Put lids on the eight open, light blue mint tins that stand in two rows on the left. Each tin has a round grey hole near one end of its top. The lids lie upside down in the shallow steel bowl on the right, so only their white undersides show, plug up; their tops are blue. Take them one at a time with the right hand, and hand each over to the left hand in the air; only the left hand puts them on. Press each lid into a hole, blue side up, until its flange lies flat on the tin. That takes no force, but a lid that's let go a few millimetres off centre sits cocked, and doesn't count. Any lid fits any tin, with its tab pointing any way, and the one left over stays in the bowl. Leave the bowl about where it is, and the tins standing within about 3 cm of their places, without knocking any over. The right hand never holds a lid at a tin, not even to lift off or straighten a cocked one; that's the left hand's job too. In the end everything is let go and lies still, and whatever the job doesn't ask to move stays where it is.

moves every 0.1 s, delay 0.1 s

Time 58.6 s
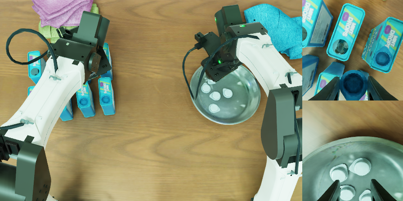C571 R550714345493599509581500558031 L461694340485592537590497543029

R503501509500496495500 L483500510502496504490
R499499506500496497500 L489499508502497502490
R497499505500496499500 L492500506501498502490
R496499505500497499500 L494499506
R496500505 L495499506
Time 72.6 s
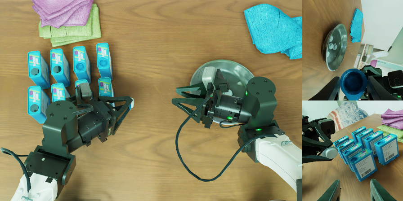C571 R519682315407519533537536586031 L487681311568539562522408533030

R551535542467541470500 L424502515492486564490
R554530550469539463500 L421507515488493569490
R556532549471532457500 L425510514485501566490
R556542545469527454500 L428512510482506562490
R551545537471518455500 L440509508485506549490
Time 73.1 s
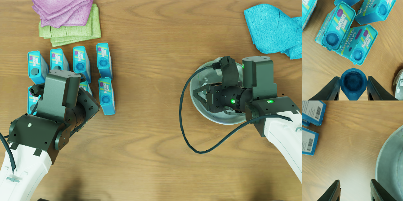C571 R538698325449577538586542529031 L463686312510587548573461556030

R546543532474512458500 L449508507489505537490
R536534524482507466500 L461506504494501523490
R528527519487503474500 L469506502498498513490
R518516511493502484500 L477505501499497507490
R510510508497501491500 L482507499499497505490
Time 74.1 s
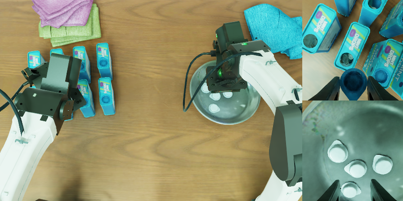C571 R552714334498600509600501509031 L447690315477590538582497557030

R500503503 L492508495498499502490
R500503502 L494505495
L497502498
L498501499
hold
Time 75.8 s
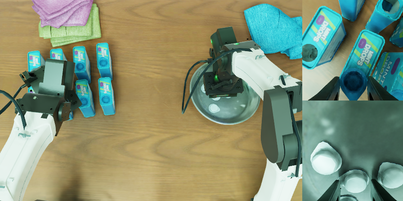C571 R553724332501600498600499509031 L442699317474589538581499558030

L503505500
L503505499
L503505499
L503505499
L503504500
L502502500
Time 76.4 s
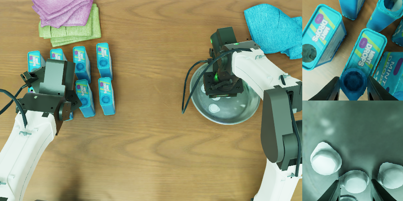C571 R553724332501600498600499509031 L442700317474589537582499558030

L502501500
hold
hold
hold
hold
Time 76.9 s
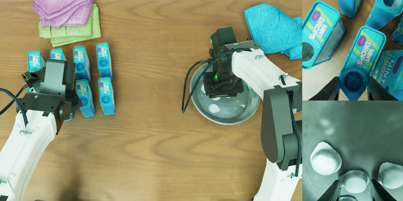C571 R553724332501600498600499509031 L443701317476590537582499557030

R500501499500500500495 L500503500
R500502498500500500495 L500507499498500500490
R501505497498500500500 L499508498497500501490
R501507495 L499507498497500501490
R501507496 L500504499
R500504496 L500502499
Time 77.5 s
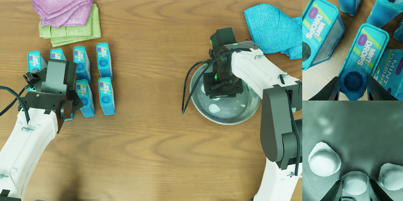C571 R553725331502600497600499509027 L443703317475590535582500557030

R500503497 L499500500
R500503497 L498499501
R501502497499500500482
R500501498499500500482 L499500501
R500501497499500500492
R500501498500500500494
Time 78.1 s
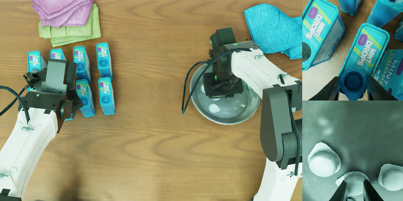C571 R553725331502600497600499509016 L443703317475590535582500557030

R500501498500500500494
R500501497499500500494
R500501497 L499498501
R500501498 L499498501
R500501498 L499498501
R500501498 L499498501
R500501498 L499498501
R500501498 L499498501
R500501498 L500498501
hold
R500501498
R500495500502500500490 L500498501501500500515
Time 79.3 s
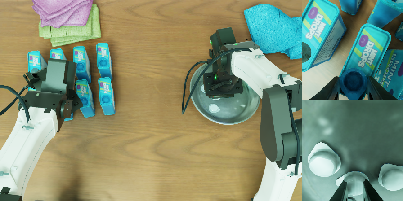C571 R553725331502600497600499509016 L442703317475591534582501557030

R499489502503500501490 L500498501501500500515
R497477504508500503504 L500498501501500500510
R495465507513500505500 L500498501
R488455508519499511490 L500490502504500499500
R481450508523498516490 L500483502507500499500
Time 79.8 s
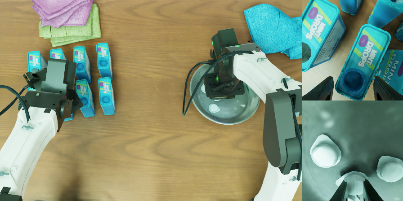C571 R553722331500600502600500509016 L442703317475591534582501557043

R474454499524495522504 L503474503512499496500
R469459492524492526500 L506469503516499493500
R463459485526488529500 L518472501520497481500
R458457482527484531490 L529478499523496469500
R454453479530479532490 L544485493524498455500
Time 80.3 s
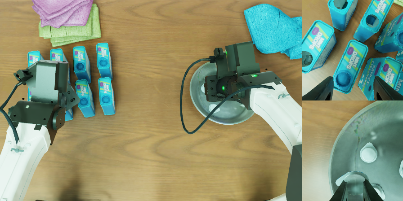C571 R543708330471589536595522521016 L444691320482583553581481556043

R452452477531475533504 L555488491525501445500
R451452473532471531500 L566486489523509438500
R451453469531467528490 L573485485520517435500
R453455467531464524490 L575487482514529438500
R453456465531462521504 L575489478509537443500
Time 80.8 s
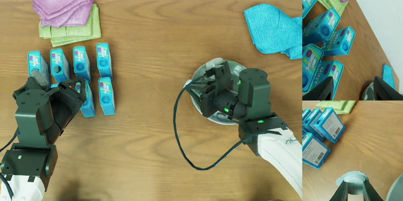C571 R527691326430545555570534562016 L461678322530543585548416526043

R457462466529462517500 L571494475502543455500
R461472466525463513490 L567502471495546465500
R468478469521467509490 L560507470492541476500
R473480471519470507504 L555510470490535484500
R480481479516477505500 L545511473489524491500
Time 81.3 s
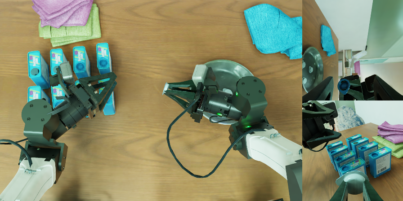C571 R512678318405509530530512594016 L483669321576501565506400495043

R485481487513483504500 L535509479491514495500
R491483493509489503490 L523503485495508497500
R494486497506493502490 L515503490497504498500
R496488499505496502504 L508503494498502498500
R497488501505497502500 L506503495498502499500
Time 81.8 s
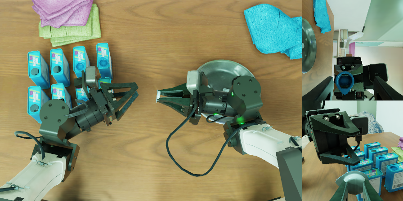C571 R508676313401503514514503599016 L494671316585501552500400501043

R497489502504498501500 L504504494497502499500
R497489502503498501490 L504503494498502499500
R498491501503499501490 L505503493498502499500
R499494500502499501504 L505503493498503499500
R500496500 L503503494498502499500
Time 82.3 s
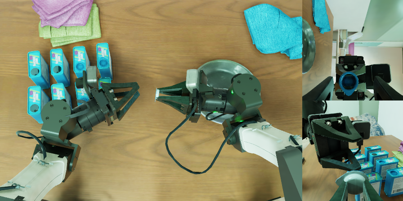C571 R507674314401502512512501599016 L495671316585501552500400501043

R500496500 L501503495
R500498500501500500490 L501504496
L501503497
R500498500500500500504 L500503498
L500502499
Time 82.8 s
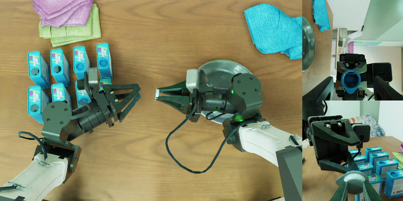C571 R507673314401501512512500599016 L495671315586501551499400503043

hold
R500499500500500500490
hold
R500499500500500500504 L505501499
L510501499
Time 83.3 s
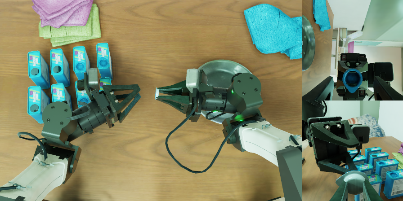C571 R507673314401501512512499599016 L495671315586501551499400503043

L517501499
R500499500500500500490 L520500500
L518499503
R500500500500500500504 L514497505501496500500
L507495508501496500500
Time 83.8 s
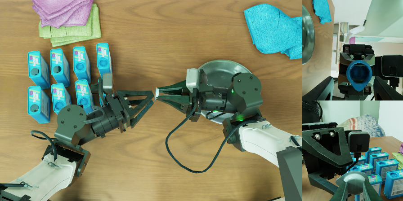C571 R507673314401501512512500599016 L503673311588502548500400505043

L503493508502497500500
R500500499500500500490 L502493507502498500500
L502493507
R500500499500500500504 L502493507
L502493507
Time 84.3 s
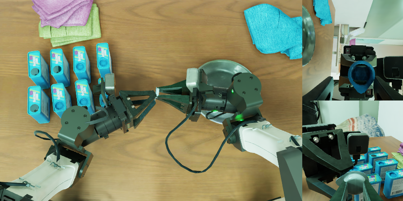C571 R507673314401501512512500599016 L504673312587502550500400505043

L501494506
R500501499500500500490 L501496504
L500497502
R500502500500500500504
hold
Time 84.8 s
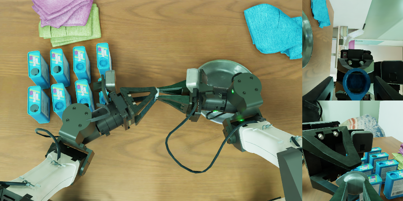C571 R507673314401501512512499599016 L505672314586502551500400504043

hold
R500502500500500500490
L500500499501500500477
R500502500499500500504 L500499500501500500477
R500502500 L500502499499500500489
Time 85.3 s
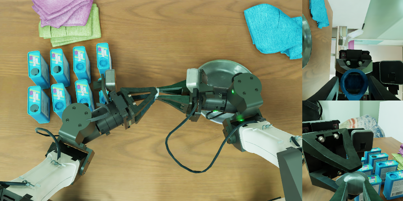C571 R507672314401501512512499599016 L505671314586501551499400502031

R500502500 L500503499499500500492
R500502500499500500490 L500503499499500500491
R500502500 L500503499499500500491
R500502500499500500517 L500503499
R500502500499500500517 L500503499
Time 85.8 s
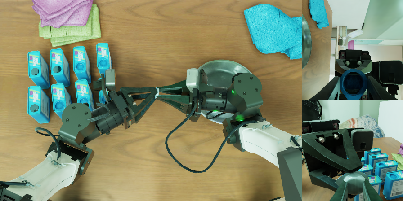C571 R507672314401501512512499599017 L505671314586501551499400502030

R500502500499500500513 L500503499
R500503500 L499501498
R500503500 L499501498
R500502500 L499501498
R505502500 L495501499
